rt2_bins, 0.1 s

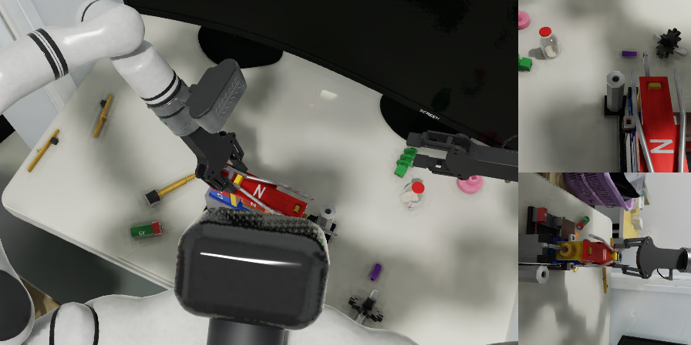R 345 -204 282, 26 88 -38, 5 38 92, 52. L 321 69 172, -17 -47 -87, -94 33 1, 35. Camera -44 -20 981, 42 5 -91, 13 -99 0

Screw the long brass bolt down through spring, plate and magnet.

0 128 128 128 128 128 128 43 128 128 129 128 128 128 110
